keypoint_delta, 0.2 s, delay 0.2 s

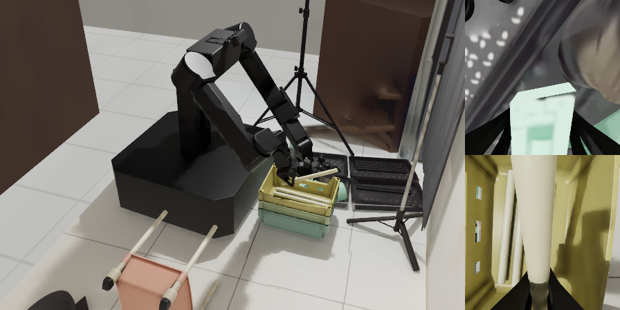R 251 1183 1517, 34 94 -9, -29 1 -96, 13. L 374 1378 1787, 19 98 9, 45 0 -89, 57. Base. Camera 1403, 0 56 83, 100 0 0

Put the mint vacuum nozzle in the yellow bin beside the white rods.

R505520514432516505438515530 L502500500482499539520499465
